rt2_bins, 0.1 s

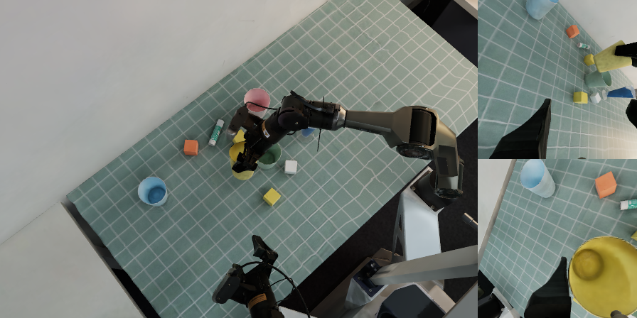R 383 69 157, 16 48 -86, 45 -82 -37, 72. L 191 222 172, 72 -35 -60, 16 -76 63, 91. Camera 150 282 1161, 22 -19 -96, -65 -76 0

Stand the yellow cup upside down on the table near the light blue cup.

0 125 125 131 136 137 120 174 131 123 130 117 137 129 25
